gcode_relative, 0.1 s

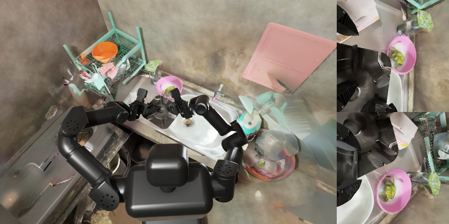R 550 -39 332, 59 34 -73, 50 -87 0, 56. L 547 101 352, 60 -35 -72, -49 -87 0, 83. Camera -116 -14 1444, 48 0 -88, -4 -100 -2

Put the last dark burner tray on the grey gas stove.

T1 G91 G1 X0.0 Y0.0 Z0.0 A0.0 B0.0 C0.0 S14.6
T2 G91 G1 X0.1 Y-0.3 Z-2.6 A0.0 B0.0 C0.0 S83.7
